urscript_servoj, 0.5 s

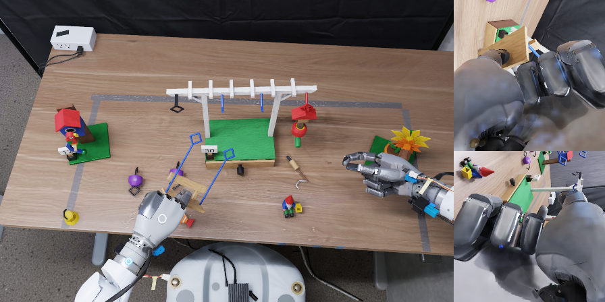R joints -86 -54 31 -116 53 -40 39, 423 -243 262, -6 100 -4, -59 0 80, 25, tips -46 -149 234, -43 -180 234, -20 -146 137, 1 -146 132, 19 -154 122. L joints 124 54 -8 -150 96 18 1, 335 161 202, 64 3 -77, 72 -38 58, 3, tips -28 163 226, -29 174 228, -8 146 136, 12 148 130, 31 153 121. Camera 26 25 1133, 43 2 -90, 5 -100 0
servoj([-1.4952, -0.9417, 0.5481, -2.0311, 0.9310, -0.6990, 0.6891]) # right
rq_move(187) # right
set_thumb([-0.046, -0.149, 0.234]) # right
set_index([-0.043, -0.180, 0.234]) # right
set_middle([-0.020, -0.146, 0.137]) # right
set_ring([0.001, -0.146, 0.132]) # right
set_little([0.019, -0.154, 0.122]) # right
servoj([2.1698, 0.9364, -0.1483, -2.6247, 1.6755, 0.3083, 0.0175]) # left
rq_move(247) # left
set_thumb([-0.028, 0.163, 0.226]) # left
set_index([-0.029, 0.174, 0.228]) # left
set_middle([-0.008, 0.146, 0.136]) # left
set_ring([0.012, 0.148, 0.130]) # left
set_little([0.031, 0.153, 0.121]) # left

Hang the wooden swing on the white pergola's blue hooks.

servoj([-1.4226, -0.7700, 0.3763, -2.0141, 1.1347, -0.8254, 0.5650]) # right
rq_move(183) # right
set_thumb([-0.045, -0.149, 0.234]) # right
servoj([2.0672, 0.9947, -0.0116, -2.5553, 1.9784, 0.3266, 0.1767]) # left
rq_move(255) # left
set_ring([0.012, 0.148, 0.131]) # left
